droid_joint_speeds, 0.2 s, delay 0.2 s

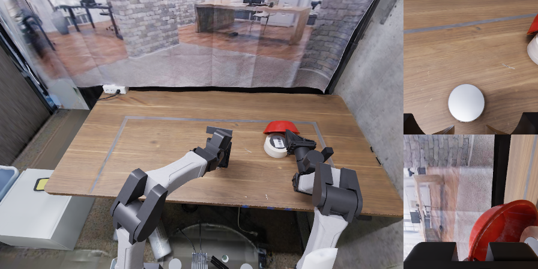R joints -14 130 62 74 -14 92, 567 -305 140, 99 -1 11, 11 1 -99, 6. L joints -34 112 84 -15 -15 -17, 438 -13 94, 72 -19 -67, -22 -98 4, 44. Camera -59 23 824, 65 4 -75, 6 -100 -1

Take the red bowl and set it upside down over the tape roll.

[0.00, 0.08, -0.03, 0.12, 0.00, 0.00, 1.00, 0.01, -0.01, -0.02, 0.01, 0.03, 0.03, 0.40]
